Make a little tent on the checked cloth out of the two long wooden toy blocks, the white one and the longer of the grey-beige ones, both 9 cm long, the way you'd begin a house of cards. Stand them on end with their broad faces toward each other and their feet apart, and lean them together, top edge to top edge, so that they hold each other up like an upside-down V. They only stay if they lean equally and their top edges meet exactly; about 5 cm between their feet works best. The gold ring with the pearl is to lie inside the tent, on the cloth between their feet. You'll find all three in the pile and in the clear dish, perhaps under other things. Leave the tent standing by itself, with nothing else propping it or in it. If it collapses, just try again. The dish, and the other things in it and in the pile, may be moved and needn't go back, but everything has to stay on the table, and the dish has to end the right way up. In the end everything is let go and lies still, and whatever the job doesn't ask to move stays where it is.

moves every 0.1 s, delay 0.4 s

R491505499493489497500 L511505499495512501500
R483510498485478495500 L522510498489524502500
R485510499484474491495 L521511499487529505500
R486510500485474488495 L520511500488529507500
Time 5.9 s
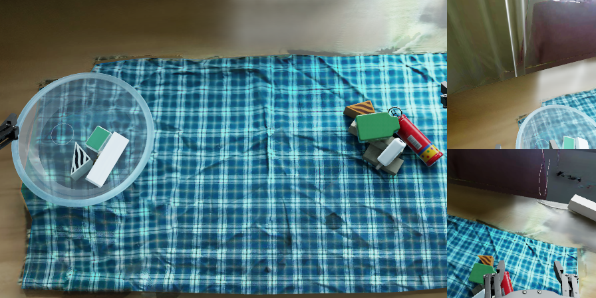C570 R573677337474557578595501530070e575669217 L408674329513557581598505480070e415665204

R485511500486474487494 L520512499489529508500
R486510501487474486500e542448549 L522512499490529509500
R486509501488474485500e530448551 L521511499491529510500
R491509501489474482500 L521511500491529511500e478462544
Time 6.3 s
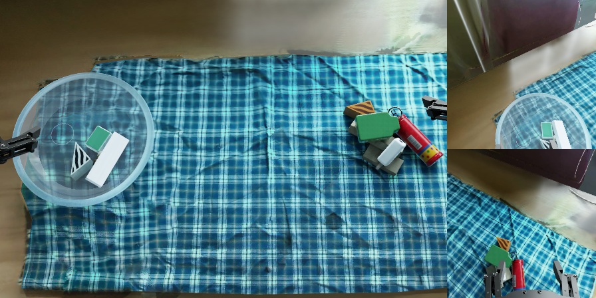C570 R564683335457575551579504561066e592659228 L419678328538570560583503444070e400656211

R487507503491473483495 L521510501493528512500e486465546
R486506504493473482495 L519510501494529513500
R488506504495474481494 L521509501495530512500
R487505504497473480500 L519508502497529513500
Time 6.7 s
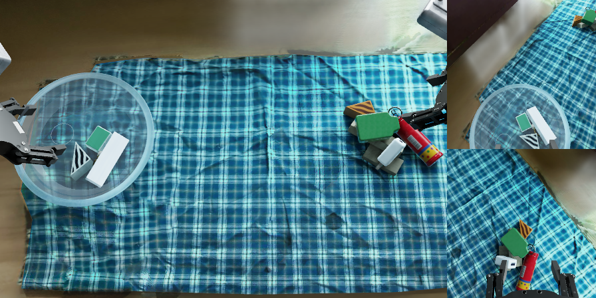C570 R557688334460590517550506586063e604640247 L430683327549582530551501414070e388643226

R484505505499472480500 L513507502498530512500
R483505504500472480500 L510506501498531510500
R490501503500484488500 L503504502498530508494
R497498503500496496500 L500503502498531507494
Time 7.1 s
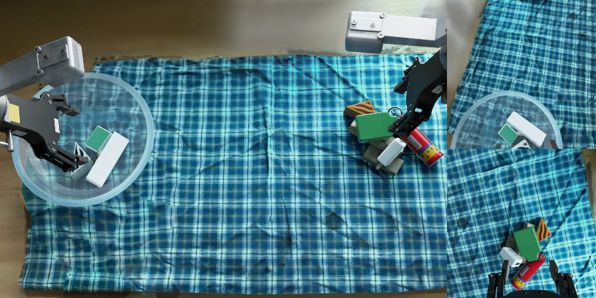C570 R550693333481598496515507599056e601622266 L439688326541591504510500400070e387628245

R502499503e499486503 L497503504499531507492
Re499484503 L497503503499531507495
R503498502 L498504502499531507494
R502498501 L498504503500531507500
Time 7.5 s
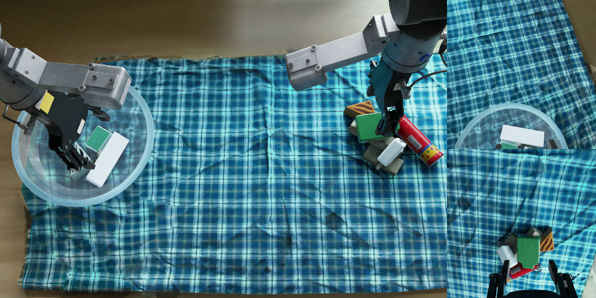C570 R546694334500600493493507599056e593611277 L444691325530594485464496407066e393612261

L500504502501531506494
Re499484502 L501504501501531506495
Re498481503 L502504501501531506493e525490513
R503498502 L502504501502532505495e523489511
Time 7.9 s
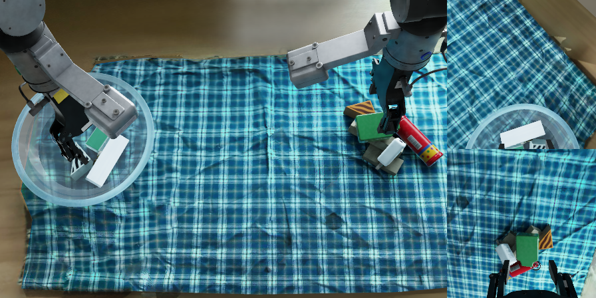C570 R546694335500600493493507599056e592607278 L444693325512596474427491433059e405601273

L500501501501519504500
L500500499500504502500
hold
hold
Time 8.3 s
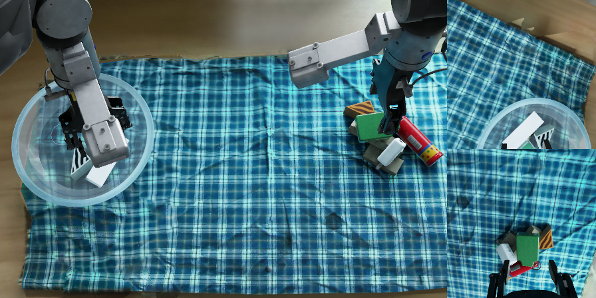C570 R546694334500600493493507599056e592604278 L444695325492597476405486472051e413598278

L500502500501514501500
L501504501502528503500
L506504499502532504493
L507504499503531503493e506492502
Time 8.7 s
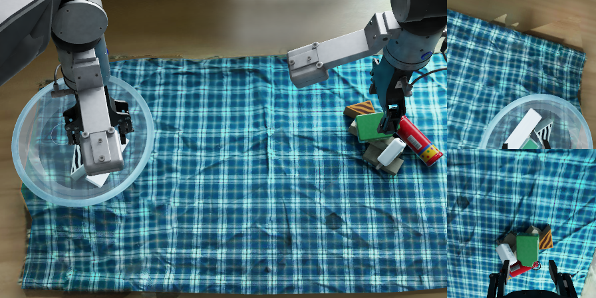C570 R546694334500600493493507599056e592604278 L444695325490596476404484476050e416597279

L507504499503531502491e500493500
L503503498503532503495
L505502497501519501500
L506502495499504499500
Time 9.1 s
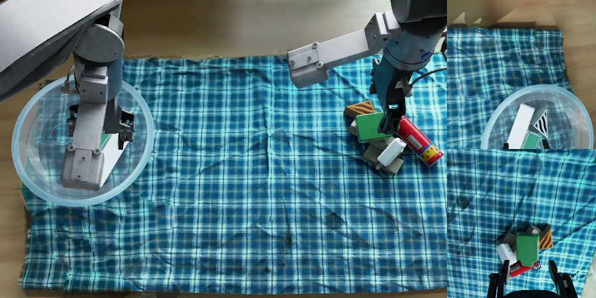C570 R546694334500600493493507599056e592603279 L445697326477597488404479517045e417596279

L502501499
hold
hold
hold
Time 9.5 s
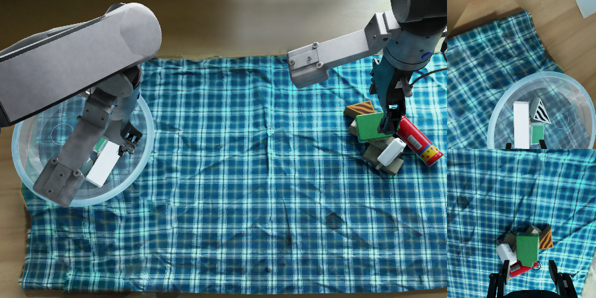C570 R546694334500600493493507599056e592604279 L445697325472596497413476543040e416596279

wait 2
R500510499502500501500 L498509501502501499500
R499520498503501501500 L495519502503502499500
R500524495502501500500 L495523498
R500521496 L496521497500501499500
R501518497e498503501 L496517499e504502502
R501516499e496501502 L496515498e506498503
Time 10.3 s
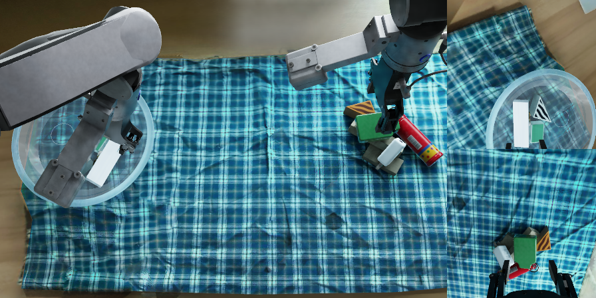C570 R546698335499600496493504600056e592605278 L444701326472596501413475543040e416598279

R502515500 L493513501
R501515500 L494513501
R502511498500501500474 L497510498499500500476
R502505498500501500474 L498504498500500500476e503497501
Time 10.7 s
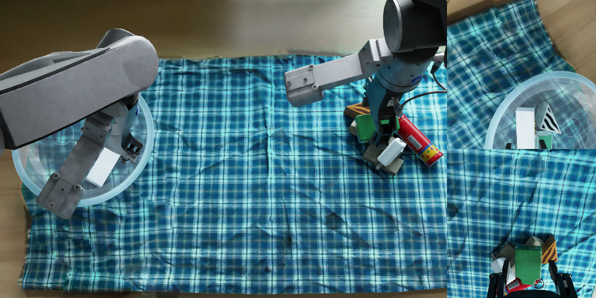C570 R545705333499600497493503600056e592608278 L443708326474596501413476544040e415602278

R502501499500501500483 L499500499500500500485e503495501
R501500500500501500488 L498499500500500501489
R501500500500501500488 L499500500500500501489
R501500500500500500489 L499500500500500501489
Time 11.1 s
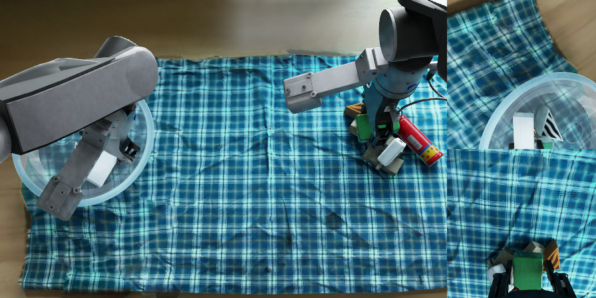C570 R545709334499600497493503600042e591609279 L442712326474597501413476544028e416603279

hold
hold
hold
hold
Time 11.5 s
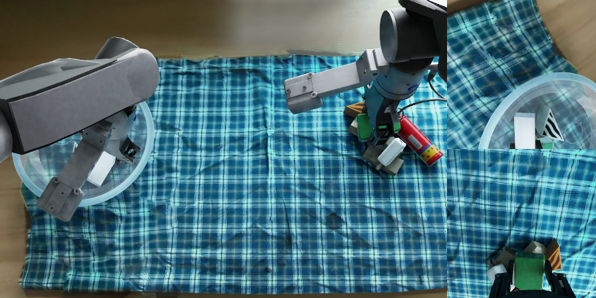C570 R545709333499600497494503600042e591609278 L442712326473596501414475544028e417602279

R500490500 L500489500
R500480500 L500478500
R500471502 L500471501
R500468503 L499469501
R500479503 L499481501
R499491503e499491501 L499493501
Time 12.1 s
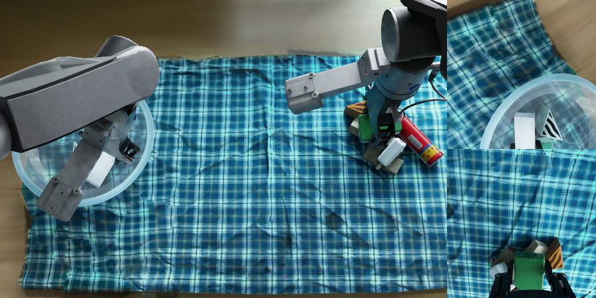C570 R546706333499600496493504600042e592607278 L442708326473596501414475544028e416599279

Re498494502
hold
hold
hold
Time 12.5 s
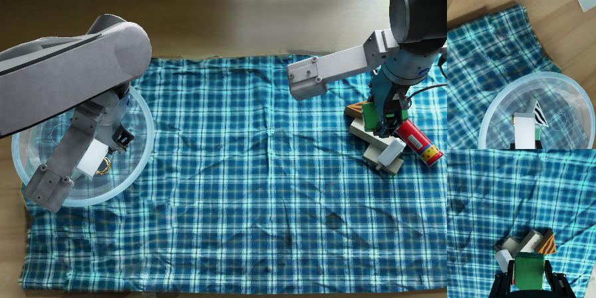C570 R545698333499600497494503600042e593603277 L442700326473596501414475544028e415594278

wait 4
R513500510497489502490 L507499492500487496490
R525499521495477503490 L513498484499474493490
R534503528495476502490 L512497483500470493490
R531508526494477502490 L512497483501469494490
R528519522495482500490 L512498481502469494490e478501488
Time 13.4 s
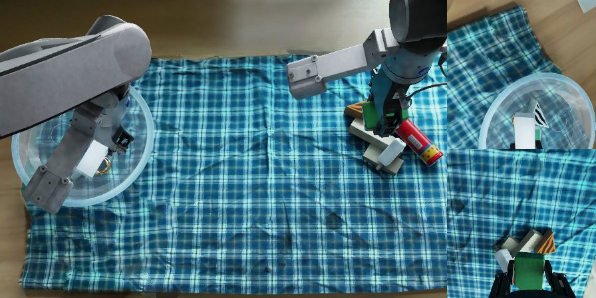C570 R546698334497600495485505599042e592602279 L443700324476597498410478537028e414593278

R524527519496485499490e462520515 L514498481503470493490e474504485
R518530513497491499490e463523512 L517501480503470492490
R517529511499496498490 L516503480504470493490
R510525506 L515504480505470494490
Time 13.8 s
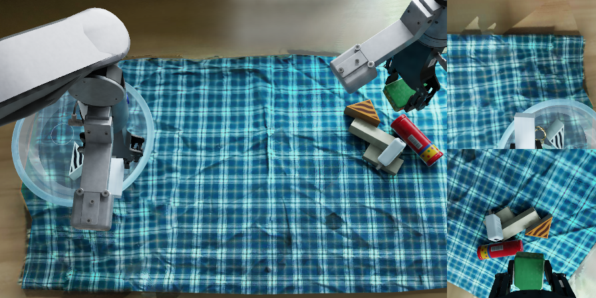C570 R558700345497599487452510587042e584606282 L449699317487599491401487492028e409591275

R506521502 L516506480505470494490
R503515500 L516508480505472495490
R501511499 L515510480505473495490
R500506499499501500514 L514516482504480497490
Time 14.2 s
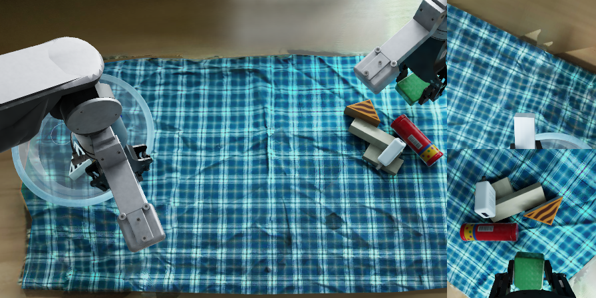C570 R564711349499599484443513581042e572614286 L455700309501600495415498448028e400593269

R500503499500501501514 L512521483502487498490
R500502499500501501510e503497500 L509523488501494499490e500522500
R503500499 L506522492e501520501
R505486500 L504517496
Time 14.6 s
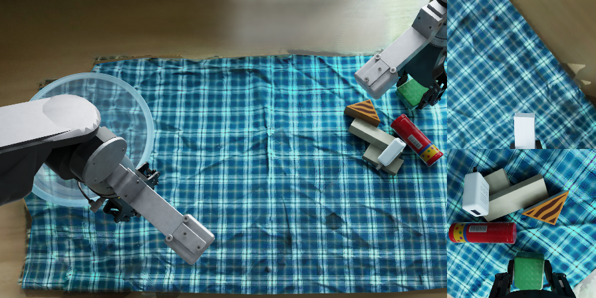C570 R565715350499599483443513581044e565620286 L460704303507600505441508420028e395597265

R500474499500499499500e529468502 L502512500
R493466499501494503500 L501506502500499500514
R488469496500491504500 L500502501500499500514
R477478491499485507509 L501500501501500499511
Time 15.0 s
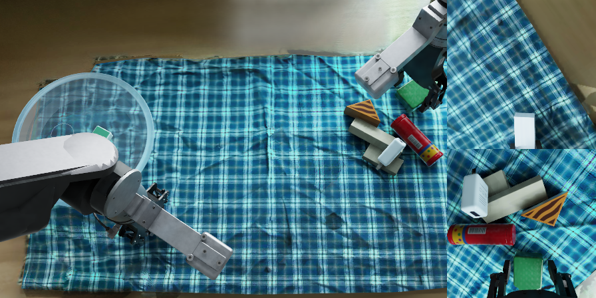C570 R564714349499598483444514582054e566618286 L462713299507600506445509417028e395603265

R468484488498479510509
R462489486497475511512 L500488501
R460491485496474511508 L500476501
R474496490497485507505 L496471508501501501500
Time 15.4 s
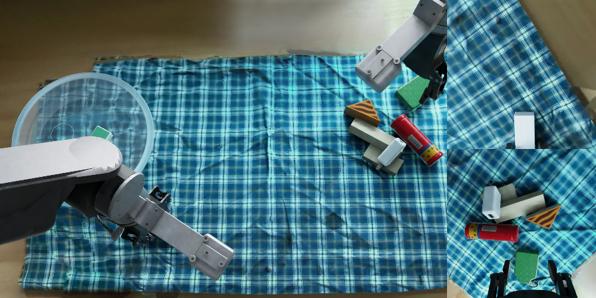C570 R558703347496598483432510573057e574608286 L462714299507600506446509416041e395604265

R492500497498497502500e490494503 L491474513501503503500
R502502499e493492502 L483481522502505505500
R506501501 L476487528503507507500
R503500500 L469494532503508508500
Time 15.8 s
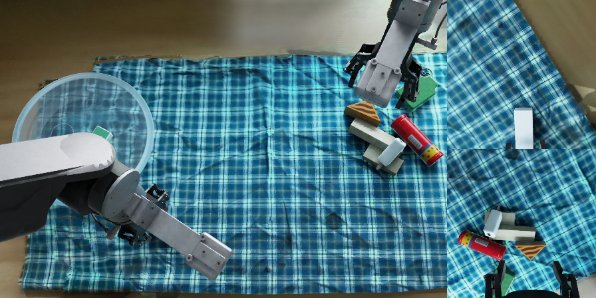C570 R543699343489597477412501547069e572606287 L462707299507600505445508417041e394601264

L466498535503509509500e503496503
L463500536503509510500
L466500535503510509500
L479500521502506505500
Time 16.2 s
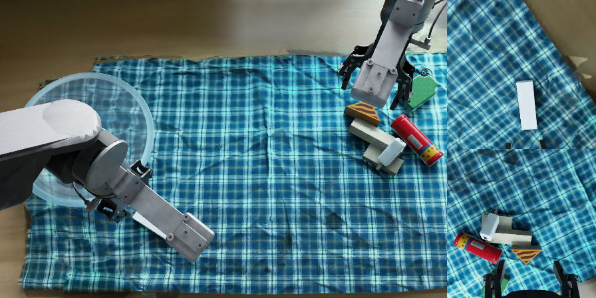C570 R544699343489596476412501547069e570605288 L453702309499600508436505423041e394596265

L492499507
hold
hold
hold
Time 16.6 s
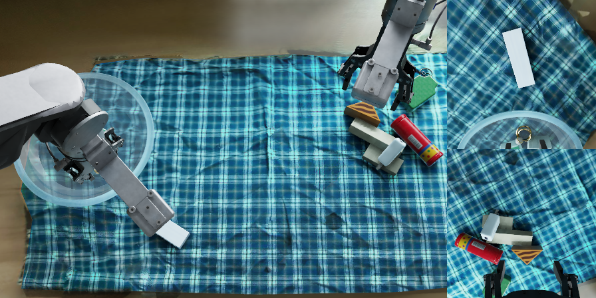C570 R544699342489596475412502547069e570605288 L441702321489599512427500432041e396595266

hold
R499512499501500501500 L499512503501497500507
R499525497 L498524505501495500507
R501529493499499500500 L497528502499495500505
R500527493499498501500 L496526502499496501500
R499523494 L497521502
R499520494 L498518501
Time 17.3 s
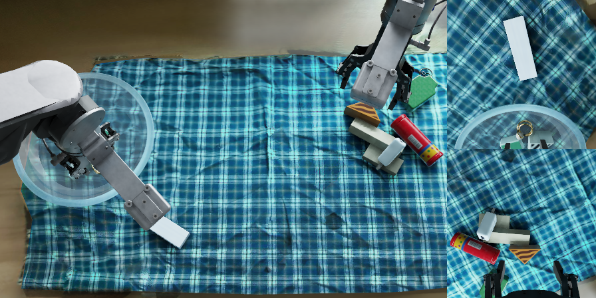C570 R543703343487597477412500548069e569606288 L440706323488598513429501429047e397596267

R499511496500500499474 L499511500500499500473
R500505497500500499474 L499505499500499500473
R501501498500500500484 L500501500500500500482
R502501499500500500487 L500501500500500500493
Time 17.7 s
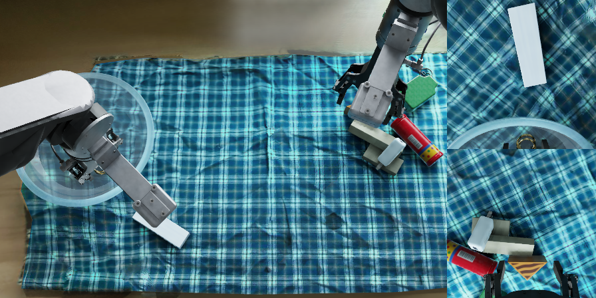C570 R543712341486596477411499546069e568611288 L439714324487598512432500427048e399601269

R502501499499500500487 L500501500500500500493
R501501500499500500487 L500501500500500500493
hold
hold
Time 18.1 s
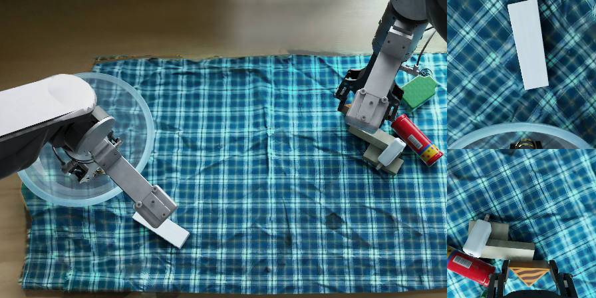C570 R543713340487596477411499546057e567612288 L439715324487598512432500427028e400602270

hold
hold
R499486499 L500490500
R499471499 L500479500
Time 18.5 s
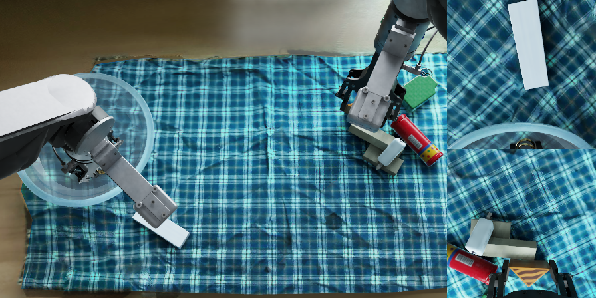C570 R543713341487596476411499546057e567612288 L439715324487598512432500427028e400601269

R501457503 L501470501
R502451504 L502467502e490487491
R502468504 L502478502e493494494
R501487504 L502491503
R501498501 L501498501
R501498501
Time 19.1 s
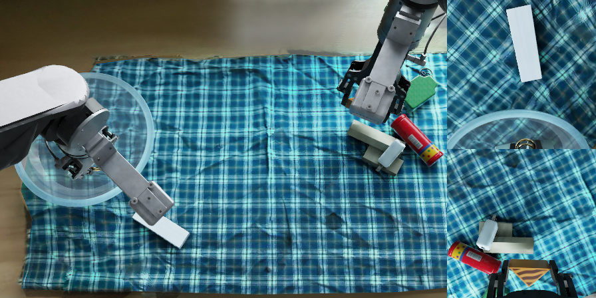C570 R543700339487596475411500546057e572605287 L439706323486598511432499427028e398598268

R501498501
R501498501
R501499501
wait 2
R493502506500513499490 L520499496500498500490
R485505511500525498490 L540498492500496500490
R481507512500527498490 L555498488499497499504
R480508512500527498490 L553499488499497499500
R480508512499528498490 L552500489500496499490
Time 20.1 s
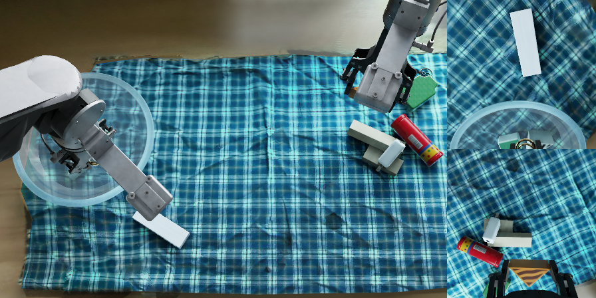C570 R542697342485596477415500553057e573601287 L440703324486598512434500425028e399597268

R480508512499527499490 L552502488500496500490
R480511512499523499490 L552505488499497500504
R480513512499520499490 L552506489499496500500
R481519510499514499490 L548510489499496500490
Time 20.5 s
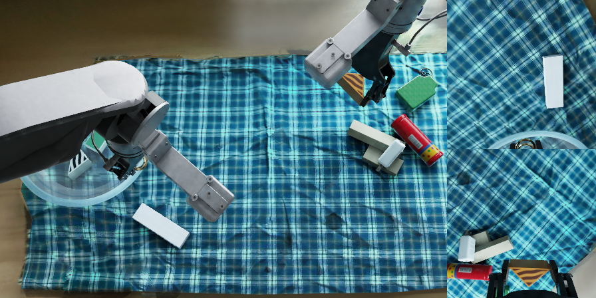C570 R535699347480597484445502584057e570603288 L461702320486598511439501421028e408599275

R483522509500509499490 L545513489499497499490e539509511
R488523505500504500490 L535518491499498499504e533509508
R491521503 L526520495
R496517500 L515520495
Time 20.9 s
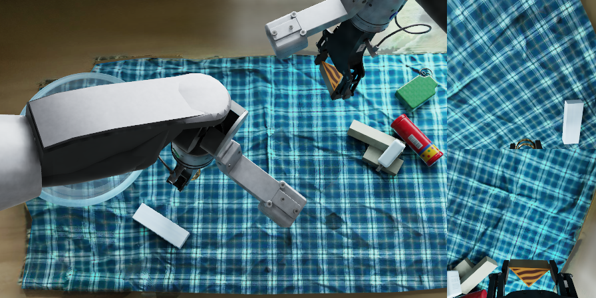C570 R528703353478597490472504596057e564608288 L481704316485598510444500417028e422603281

R496513498 L509519495500500501490
R498507499499500500514e489509498 L502515498
R498503499499500500513e492506499 L500511498500500500504
R500503499500499499510 L499506499500500500514
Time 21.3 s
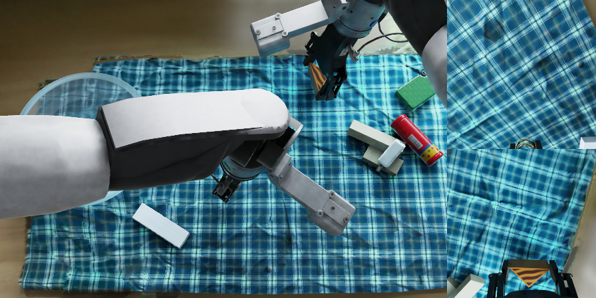C570 R525711355477597491476504597057e556616288 L493711313486599509445500416028e433608283

R500502499 L499503498499500500514
R499502499 L499502499499500500510
R499502499 L499502499
Re503498501 L500502498
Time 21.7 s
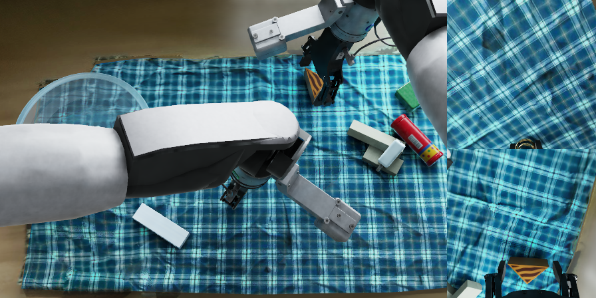C570 R524712355477597490476504597069e552619288 L494715313486599510446501416031e435610283

L500501498
hold
R500487500
R500474500
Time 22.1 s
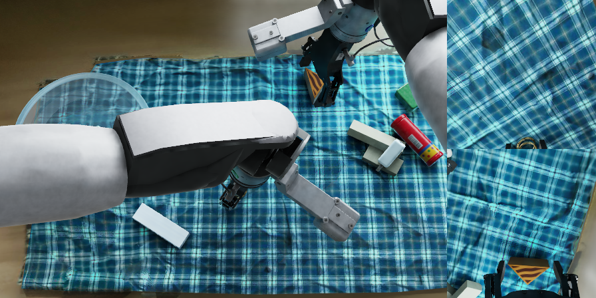C570 R524713355477597490476504597069e552619288 L494715313486599509446500416041e435611283

R507468499502504499500 L500489500
R512471495502508498500 L500478500
R521479486501513496491 L501468502
R526486482502519494491 L501465503
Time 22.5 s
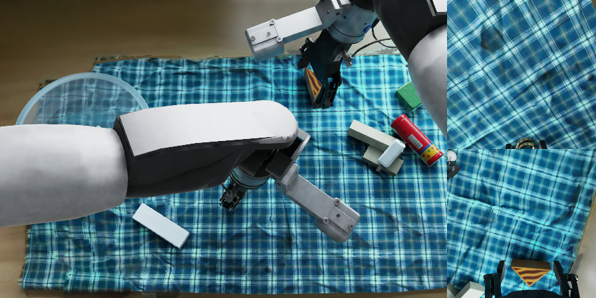C570 R523709354477597489475505597069e557614288 L494715312486599509446500416041e435610283

R532494474501522493486 L501477503
R534498471501524492490 L501491503
R533503471500525492488 Le504492501
R529504471499524493492e534506483 Le505491501
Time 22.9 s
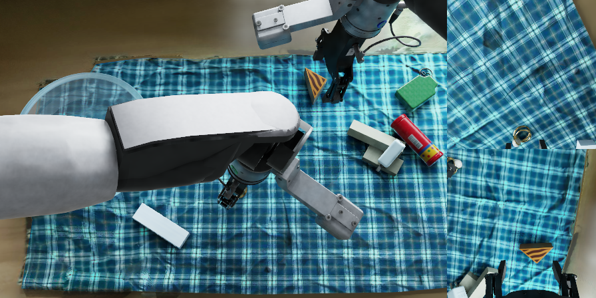C570 R530701349482598496495503600062e573601287 L493705312485599508446499416041e433605283

R524507474499522494493e528513485 L499498503
R519512474498520495500
R511509482498511497500
R502503493499503500500
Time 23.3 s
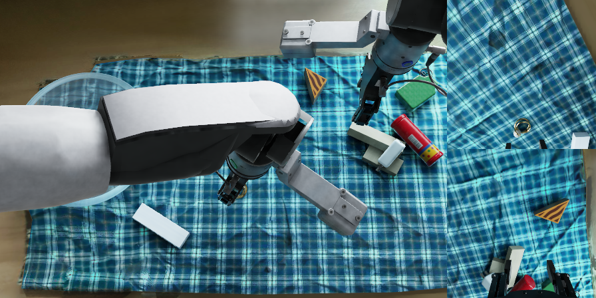C570 R544702338495600502532500595047e587597281 L494703312486599508446500416041e433602284

hold
hold
hold
hold
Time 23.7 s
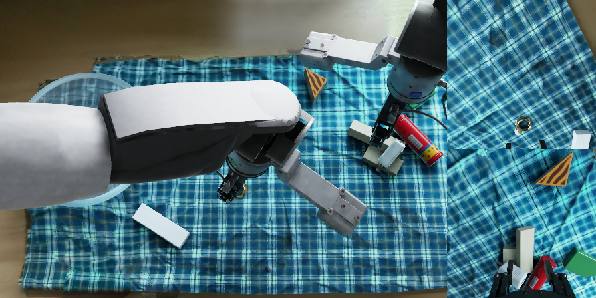C570 R549705332499600501547499588044e593600278 L494703312486599509446500416041e433601284

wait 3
R500506499 L488500492
R500513499 L475499483
R500515499 L470499482
R500512500 L471498483
R500510501 L470498482
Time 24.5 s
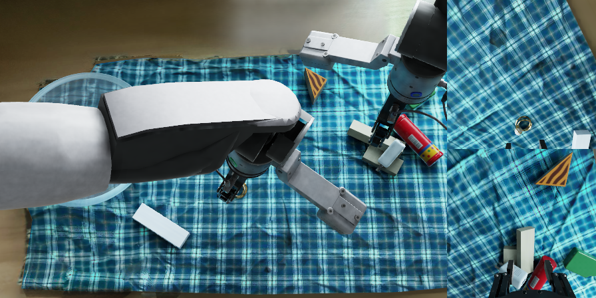C570 R549705332499600501548499588044e594601278 L493703311486599509445500416041e431600283

R500509501e493499504 L471498482
R501507502e493496505 L471499482501500501500
R503504504 L472499482
R503502505 L474499483
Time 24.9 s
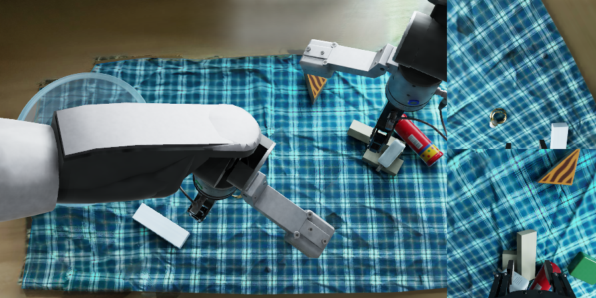C570 R549710331499600501548500588044e593603278 L481702304486599509445500416041e420598280

R501501503 L483498490
R503501505 L493499497
R504501508
R505499509499500499500
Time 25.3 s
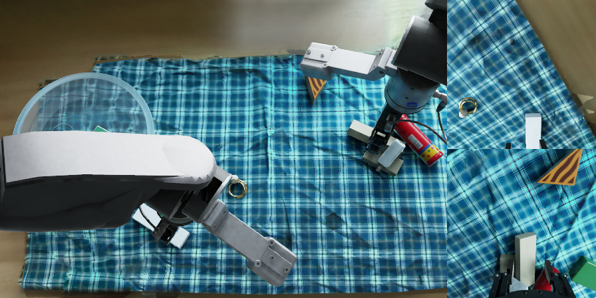C570 R549712332499600501548500588044e591603279 L470702297485598510445500416041e411596277

R503497508499500498500
R499494507498499495500
R496492503497499493500e477490511
R496494503499499495500
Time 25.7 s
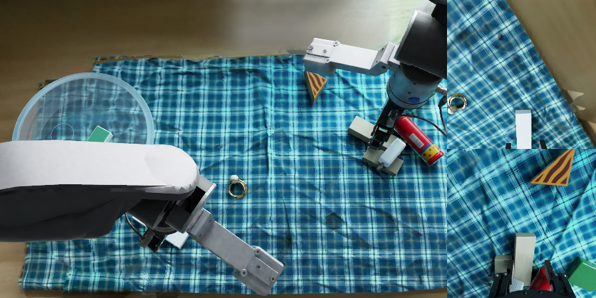C570 R551713334499600499548501588044e589602280 L468702295485598510445500416041e409595275

R497495504499500496500
R497497502498500496500
R493497501498499496500
R494498501499500496500
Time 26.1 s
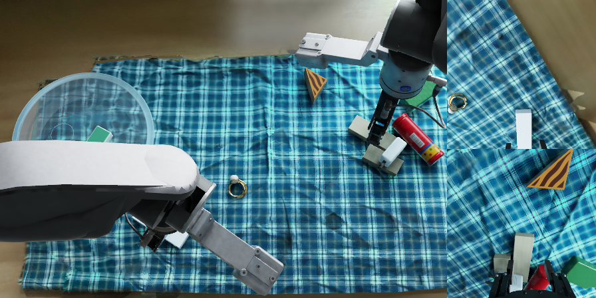C570 R549710335505600496547501588044e583601283 L468702296485598510445500416041e409595275

R495498501499500496500
R495498501498500496500
R497499501499500497500
hold
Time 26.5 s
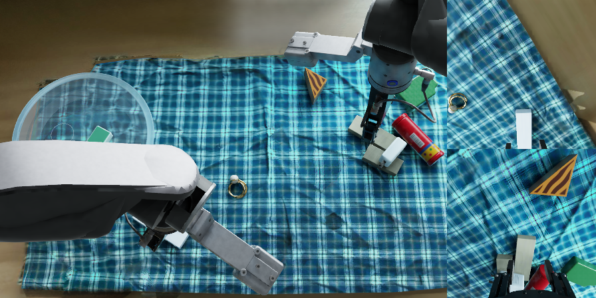C570 R548709335511599493548501588044e578600285 L468702296485598510445500416041e409595275

hold
hold
hold
R499506499500504500500 L498511500
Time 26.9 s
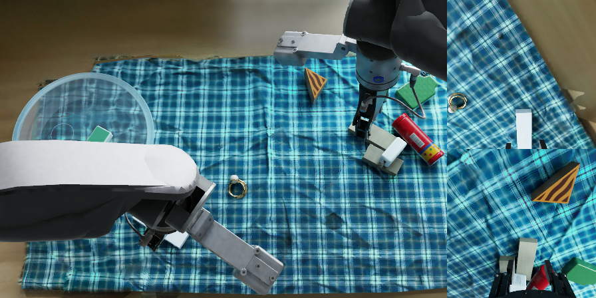C570 R546709335514599492548500588044e575600287 L468702296485598510445500416041e409595275

R497512499500507500500 L497520501
R496511498500506500500 L496519498
R497510498500503500500 L498515499
R498510499e493502502 L498513500
R499509499500501500500e493500502 L498512499499501500500
